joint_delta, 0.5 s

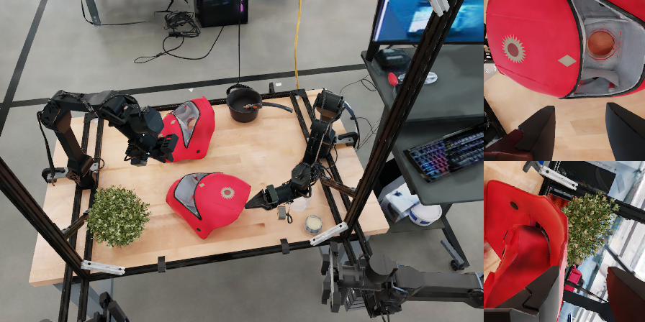R joints 55 108 35 67 45 -105, -268 -115 138, -16 98 -9, -36 3 93, 25. L joints -28 94 105 -74 -9 89, -159 119 290, -9 -47 -88, 41 79 -46, 26. Camera -888 5 1172, 61 -10 -79, -16 -99 0

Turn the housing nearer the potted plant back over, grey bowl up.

R505377524351504505501 L500500500500500500501
